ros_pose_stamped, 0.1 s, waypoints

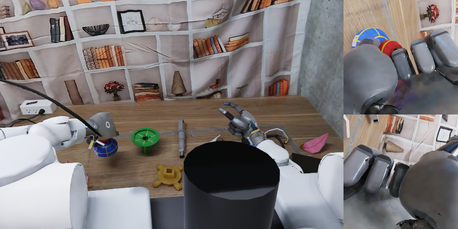R 657 -208 186, 45 88 16, -85 37 38, 96, tips -46 -118 228, -46 -234 226, -7 -148 128, 12 -151 122, 32 -151 116. L 591 246 132, 56 37 -74, 65 -75 13, 28, tips -40 151 230, -43 190 232, -12 147 136, 10 149 133, 29 151 125. Camera -204 71 813, 80 -8 -59, -10 -99 0
right_pose: {position: {x: 0.6573, y: -0.2078, z: 0.1861}, orientation: {x: -0.224, y: 0.607, z: 0.516, w: 0.561}}
right_gripper: {position: 0.0960}
right_thumb: {thumb_x: -0.0462, thumb_y: -0.1182, thumb_z: 0.2277}
right_index: {index_x: -0.0459, index_y: -0.2335, index_z: 0.2256}
right_middle: {middle_x: -0.0065, middle_y: -0.1479, middle_z: 0.1276}
right_ring: {ring_x: 0.0124, ring_y: -0.1509, ring_z: 0.1217}
right_little: {little_x: 0.0317, little_y: -0.1508, little_z: 0.1158}
left_pose: {position: {x: 0.5913, y: 0.2459, z: 0.1318}, orientation: {x: -0.864, y: -0.349, z: -0.355, w: 0.070}}
left_gripper: {position: 0.0278}
left_thumb: {thumb_x: -0.0400, thumb_y: 0.1510, thumb_z: 0.2295}
left_index: {index_x: -0.0430, index_y: 0.1902, index_z: 0.2318}
left_middle: {middle_x: -0.0124, middle_y: 0.1469, middle_z: 0.1360}
left_ring: {ring_x: 0.0102, ring_y: 0.1495, ring_z: 0.1327}
left_little: {little_x: 0.0287, little_y: 0.1514, little_z: 0.1251}

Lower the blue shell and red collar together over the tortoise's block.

left_pose: {position: {x: 0.5794, y: 0.2188, z: 0.1278}, orientation: {x: -0.869, y: -0.340, z: -0.353, w: 0.067}}
left_gripper: {position: 0.0000}
left_thumb: {thumb_x: -0.0404, thumb_y: 0.1505, thumb_z: 0.2300}
left_index: {index_x: -0.0428, index_y: 0.1896, index_z: 0.2317}
